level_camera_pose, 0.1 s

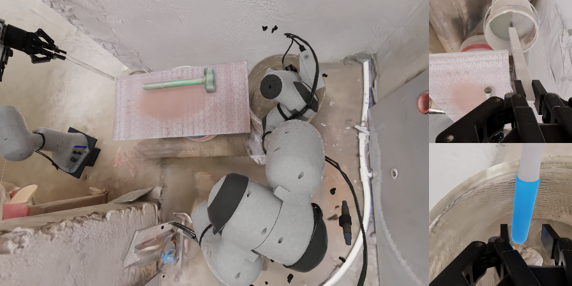R 177 882 389, 41 83 38, 34 25 -91, 44. L -750 656 486, 54 84 -4, 7 0 100, 17. Camera 1149, -20 97 17, 98 20 0
R544721347541583538534525409044 L313664372554584496507500600017

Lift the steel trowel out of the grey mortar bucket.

R546724350540583539535526410043 L317676371556583494510500600000
